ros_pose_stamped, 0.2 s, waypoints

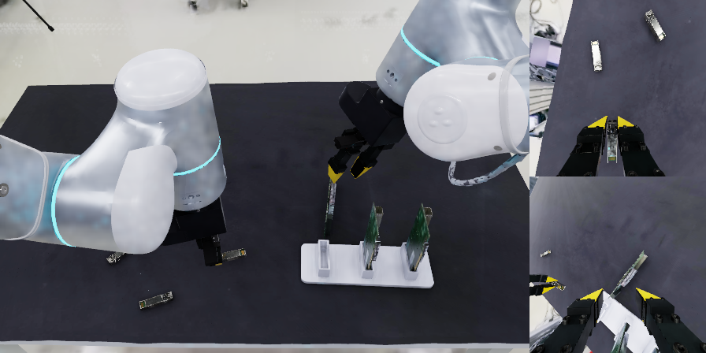R 621 -132 131, 3 35 -94, 42 -85 -30, 47. L 513 100 57, 0 -4 -100, 99 17 0, 13. Camera 110 12 696, 67 0 -74, -4 -100 -3
right_pose: {position: {x: 0.6213, y: -0.1320, z: 0.1314}, orientation: {x: -0.961, y: -0.211, z: -0.052, w: 0.169}}
right_gripper: {position: 0.0466}
left_pose: {position: {x: 0.5130, y: 0.0997, z: 0.0569}, orientation: {x: 0.645, y: 0.764, z: -0.014, w: 0.013}}
left_gripper: {position: 0.0127}

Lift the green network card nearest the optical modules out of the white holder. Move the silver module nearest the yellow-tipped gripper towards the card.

right_pose: {position: {x: 0.6275, y: -0.1272, z: 0.1228}, orientation: {x: -0.980, y: -0.146, z: -0.035, w: 0.129}}
right_gripper: {position: 0.0462}
left_pose: {position: {x: 0.4946, y: 0.0897, z: 0.0473}, orientation: {x: 0.652, y: 0.758, z: -0.003, w: -0.001}}
left_gripper: {position: 0.0000}
